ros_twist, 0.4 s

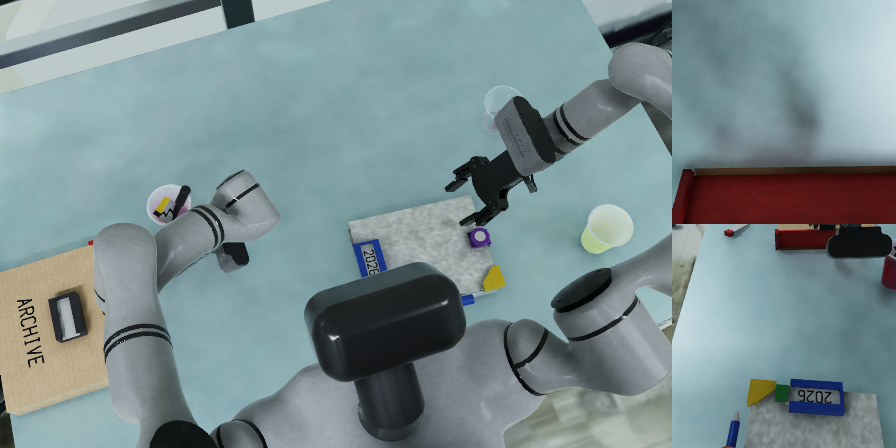R 264 -231 201, 0 59 -80, 100 -1 0, 54. L 330 314 76, 0 74 -67, -100 0 0, 53. Camera -68 83 1194, 34 -12 -93, -32 -95 0

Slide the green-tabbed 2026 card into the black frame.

right_twist: {linear: {x: 0.000, y: 0.000, z: 0.000}, angular: {x: 0.00, y: 0.00, z: 0.00}}
right_gripper: {position: 0.054}
left_twist: {linear: {x: -0.058, y: -0.238, z: 0.040}, angular: {x: -0.42, y: -0.43, z: 0.67}}
left_gripper: {position: 0.053}
